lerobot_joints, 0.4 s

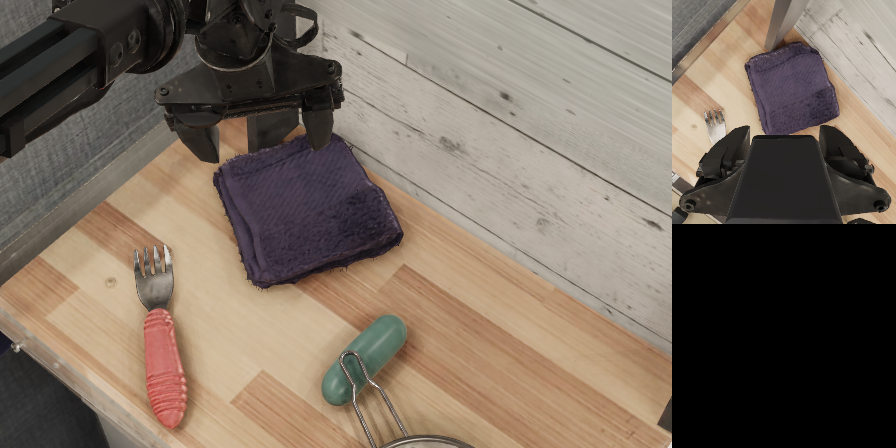R joints 20 7 14 2 54 -27, 332 117 123, 24 9 -97, 70 -70 11, 52. Camera 37 -189 596, 46 39 -80, 65 -76 0
{"j1.pos": 19.9, "j2.pos": 6.7, "j3.pos": 14.1, "j4.pos": 1.9, "j5.pos": 53.7, "j6.pos": -27.5, "grip.pos": 100}

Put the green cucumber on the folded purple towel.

{"j1.pos": 16.3, "j2.pos": 6.3, "j3.pos": 16.6, "j4.pos": 1.6, "j5.pos": 54.0, "j6.pos": -23.7, "grip.pos": 100}
